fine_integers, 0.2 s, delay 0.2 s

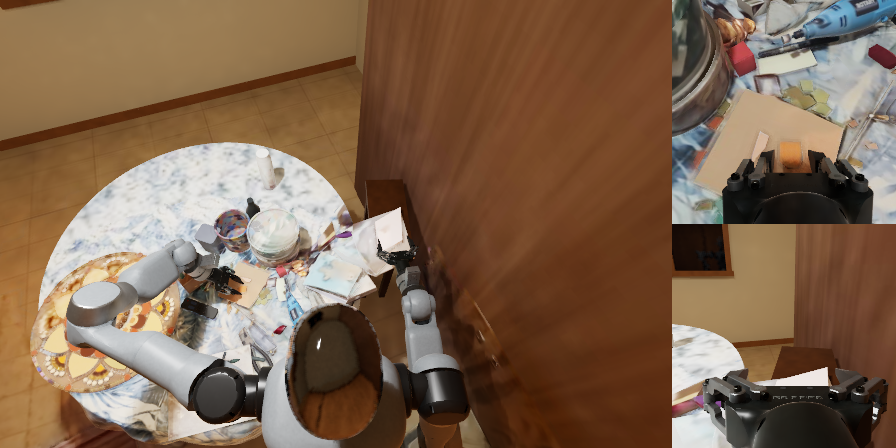R 548 -226 166, 96 12 -24, 12 -99 0, 102. L 420 335 24, -2 -47 -88, -100 4 0, 41. Camera -99 4 1314, 52 -2 -85, -3 -100 1
54820,-22608,16580,-24117,-1536,-18874,10180,42024,33480,2369,19074,-19763,4779,4126

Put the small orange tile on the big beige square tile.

54820,-22608,16580,-24117,-1536,-18874,10180,42109,34748,7778,19096,-19747,4768,4188
